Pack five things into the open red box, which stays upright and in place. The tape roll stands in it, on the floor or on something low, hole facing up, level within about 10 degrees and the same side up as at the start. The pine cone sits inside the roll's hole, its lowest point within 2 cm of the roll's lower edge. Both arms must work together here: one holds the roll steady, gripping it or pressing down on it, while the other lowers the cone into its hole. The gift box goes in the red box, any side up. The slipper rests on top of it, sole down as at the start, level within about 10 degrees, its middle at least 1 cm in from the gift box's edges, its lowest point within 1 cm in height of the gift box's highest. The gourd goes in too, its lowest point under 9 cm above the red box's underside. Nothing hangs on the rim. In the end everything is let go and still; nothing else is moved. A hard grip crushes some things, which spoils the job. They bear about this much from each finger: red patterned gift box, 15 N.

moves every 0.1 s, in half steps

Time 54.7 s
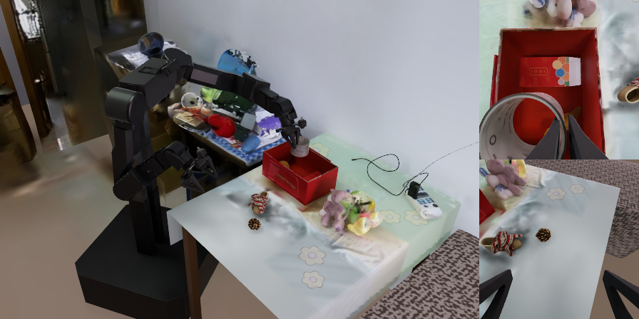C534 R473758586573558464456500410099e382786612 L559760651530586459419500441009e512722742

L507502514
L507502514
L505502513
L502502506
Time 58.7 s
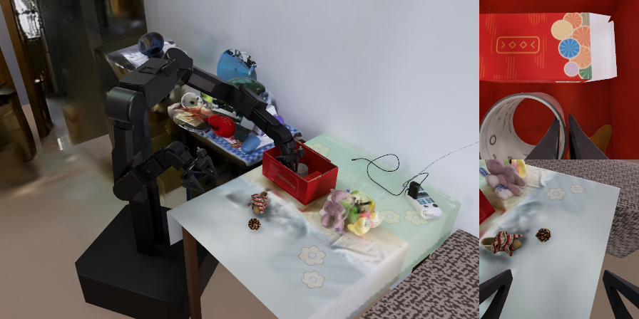C534 R473758586574557464456500410099e382786612 L561796652531585458420500440014e507737738

R516500545498482494500 L501500502500498500540
R518502555500482500500 L499500498500500500540
R513506553504484505500 L497500499500500500519
R512494532502490499500 L499478498500500500507
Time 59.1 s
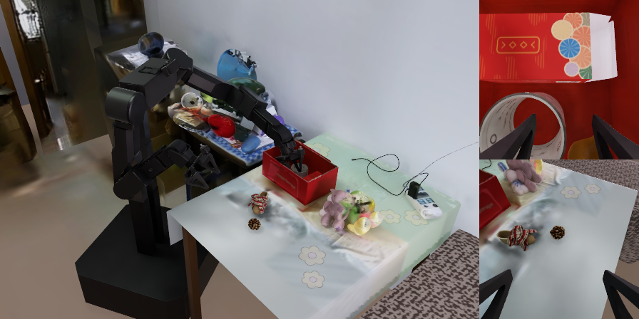C534 R475759593576558471464500407099e382787614 L561796652531585458420500440058e507737738

R506492511 L499456498
R504492505 L501432496
R504492505 L503416490494502496500
R504492505 L515394495494504494500
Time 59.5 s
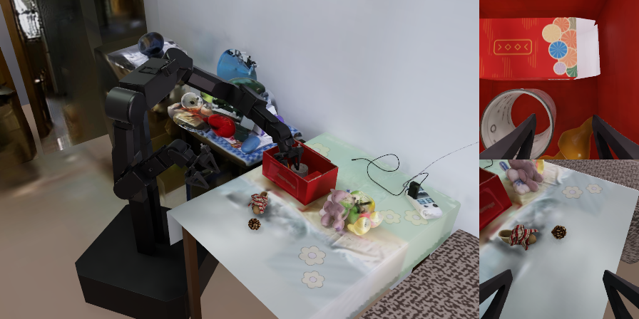C534 R475760594576558472465500406099e382787614 L558792651529587460420499440059e507736738

R504492505 L518388496494506494500
R503492503e504498488 L509382478489520493500
R503492501e504498488 L495380462485532495500
R502494499 L478404440487530494500e511480483
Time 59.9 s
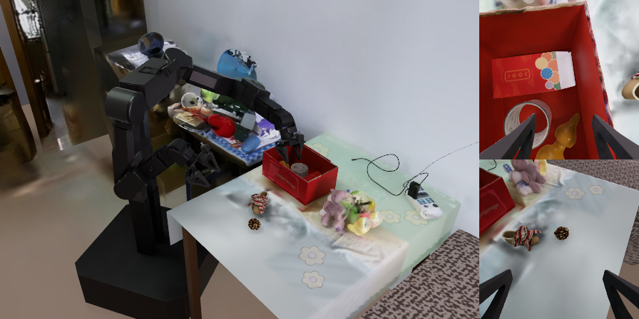C534 R476759595577557473466501406099e382787613 L557773646523584451412497453059e510729738

R501496496 L463430422487526494500e509498467
R499500496 L440470400489518498500
L424490391493510498500
L421504399497508497500
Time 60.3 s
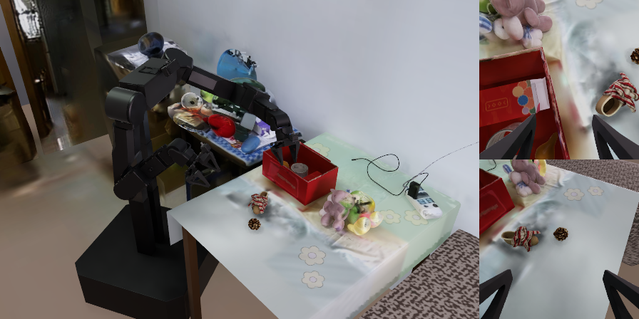C534 R476758595577557473466501406099e382787613 L549767630521581446408497460059e511731729

L418520409498508501500
L417530413
L417528411e479548429
L416528409498506501500e475548426
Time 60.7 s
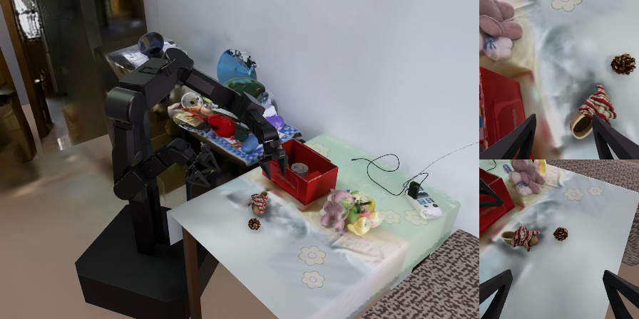C534 R476758595577557473466500406099e382787613 L537773616521582447408499462059e509736718

L413530408495504504500
L426530414
L433536420
L439540431
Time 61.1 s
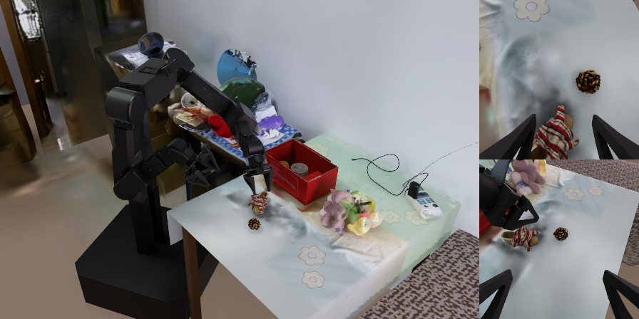C534 R476758595577557473466500406099e382787613 L522778598520580444407497463059e504743702

L444538439
L460530453
L467526461500498500500
L484516480
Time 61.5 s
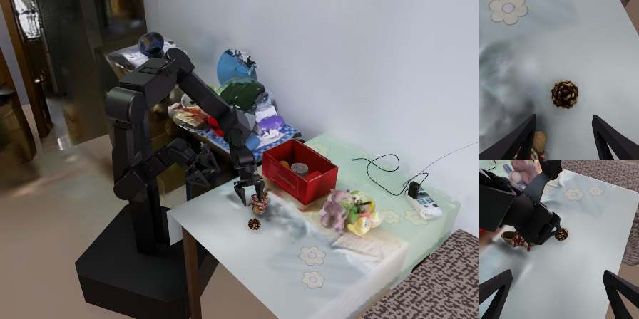C534 R476758595577557473466500406099e382787613 L512784586519580443407497463059e499746691

L492510496
L504504505
L506502504
L506504504
L506504504
L506502504
L503502503
hold
L503512497500500500519
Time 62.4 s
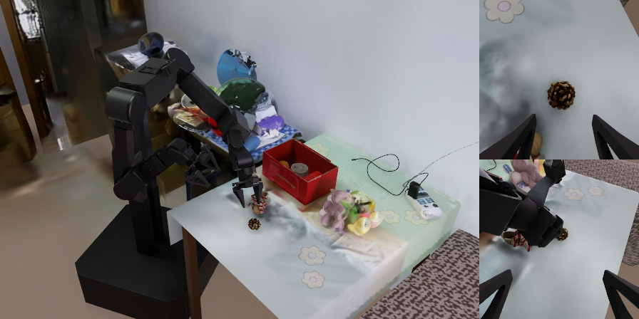C534 R476758595577557473466500406099e382787613 L511784586519580444407497463059e498746690

L506524494500502500519
L508536493501500502510
L502538489
L494538483
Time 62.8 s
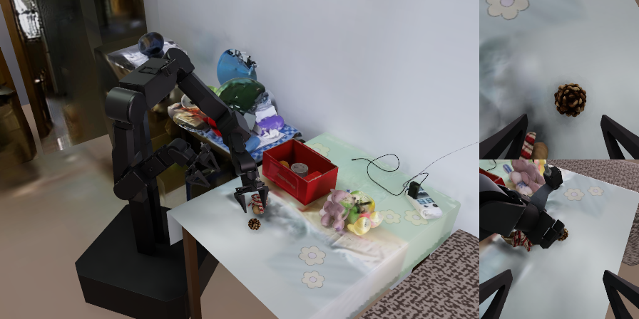C534 R476758595577557473466500406099e382787613 L515790585521580443408497462077e498747690

L493536481
L496534482
L497532486
L496526489
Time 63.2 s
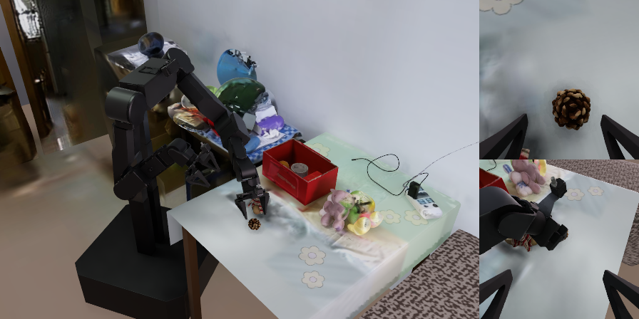C534 R476758595577557473466500406099e382787613 L516796582521580443407497462077e496747686

L493516492
L492512490
L491512488e501490485
L491514486e500488483
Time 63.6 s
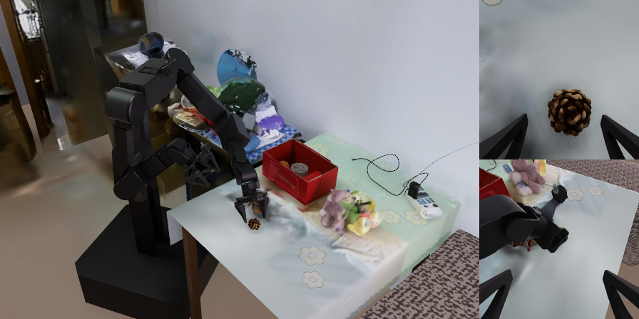C534 R476758595577557473466500406099e382787613 L515799581519580443408495462077e495747685

L500510489
L505502485
L502498489
L500492489
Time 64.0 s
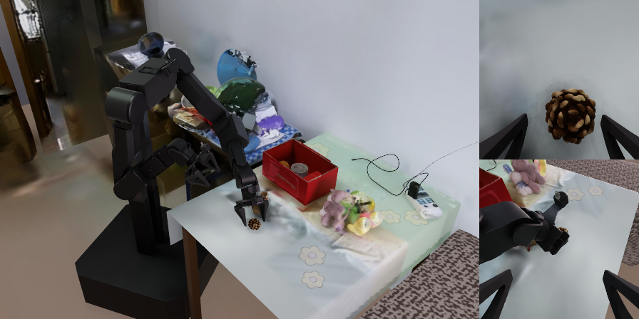C534 R476758595577557473466500406099e382787613 L515803581519581444408496462077e494747683

L501488491
L501488491
L500488489
L500488489
L501488491
L502488495
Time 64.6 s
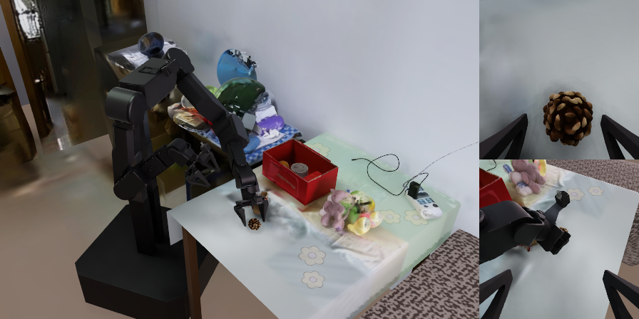C534 R476758595577557473466500406099e382787613 L514802580519581444407496462077e494747682

L503492497
L501496497
hold
hold
L500498500500502500495
